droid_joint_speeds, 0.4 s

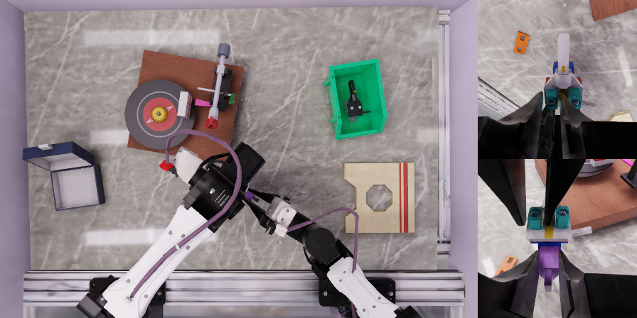R joints 38 96 20 68 -21 -1, 270 -16 99, 51 85 -12, 86 -51 -2, 20. L joints -41 121 115 -88 -2 -100, 279 23 134, -2 8 -100, 86 -51 -6, 19. Camera 359 1 856, 0 1 -100, 0 -100 -1

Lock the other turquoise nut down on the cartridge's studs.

[-0.01, 0.02, 0.00, 0.02, -0.02, -0.01, 1.00, 0.02, -0.14, 0.00, 0.00, 0.00, 0.02, 0.79]
